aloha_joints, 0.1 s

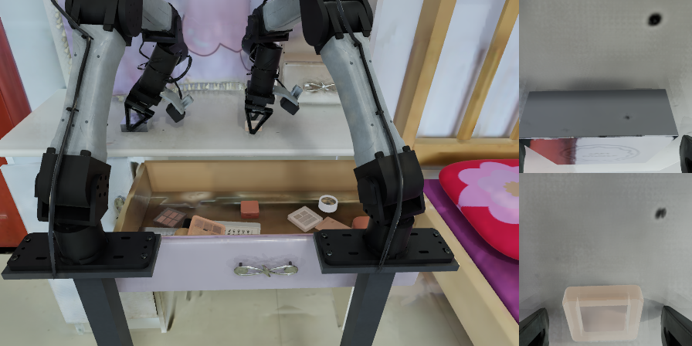R joints 20 135 112 -63 -10 112, 431 -38 16, -1 18 -98, -100 2 1, 73. L joints -8 134 106 -68 -30 81, 435 251 27, 0 50 -86, -100 1 1, 97. Camera -411 -3 413, 84 -5 -55, -5 -100 3
[-0.144, 2.332, 1.850, -1.179, -0.519, 1.411, 0.98, 0.357, 2.362, 1.948, -1.095, -0.176, 1.954, 0.74]

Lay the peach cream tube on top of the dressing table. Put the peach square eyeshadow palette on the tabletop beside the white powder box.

[-0.144, 2.331, 1.860, -1.188, -0.510, 1.403, 0.98, 0.357, 2.362, 1.948, -1.095, -0.175, 1.954, 0.75]
